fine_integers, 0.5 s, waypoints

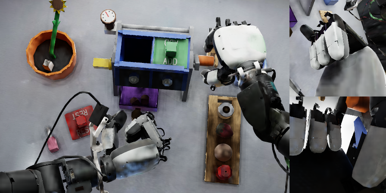R 553 -79 79, 11 76 -64, -98 -1 -18, 37, tips 44 105 69, 46 42 75, 27 74 5, 40 74 -9, 51 73 -27. L 411 61 75, 51 1 -86, 1 -100 0, 37, tips 35 -104 70, 35 -42 72, 12 -75 5, 24 -76 -10, 38 -78 -26. Camera 229 24 890, 27 3 -96, 11 -99 0
55332,-7867,7904,-17355,15716,6215,3734,4351,10501,6887,4564,4238,7470,2685,7437,454,4020,7422,-895,5132,7293,-2704,41103,6137,7520,-30275,-192,-8272,3672,3469,-10429,7047,3515,-4157,7202,1229,-7462,489,2417,-7644,-966,3800,-7754,-2591

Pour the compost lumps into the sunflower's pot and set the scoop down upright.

55330,-7855,7912,-17350,15711,6221,4364,4356,10444,6878,4565,4277,7459,2684,7436,453,4017,7421,-898,5134,7293,-2702,41585,6088,5899,-30344,-144,-8205,4311,3475,-10392,7039,3515,-4215,7185,1229,-7462,489,2416,-7644,-967,3800,-7754,-2591
